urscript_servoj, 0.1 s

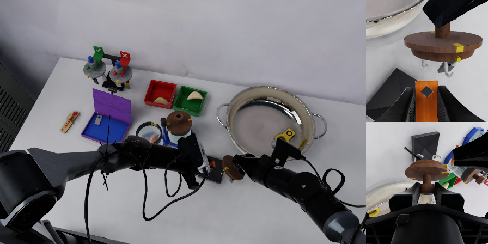R joints 21 80 -37 57 19 -14, 297 -114 114, 47 49 -74, 2 83 56, 26. L joints -33 99 -46 78 -31 -64, 274 -28 100, 23 -76 -61, -90 -40 16, 17. Camera 22 -10 796, 47 10 -88, 20 -98 0
servoj([0.3691, 1.4013, -0.6391, 0.9865, 0.3305, -0.2454]) # right
rq_move(189) # right
servoj([-0.5804, 1.7271, -0.7996, 1.3574, -0.5360, -1.1140]) # left
rq_move(211) # left

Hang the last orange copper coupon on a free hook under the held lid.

rq_move(255) # right
servoj([-0.5868, 1.7507, -0.8107, 1.3250, -0.5438, -1.0889]) # left
rq_move(228) # left
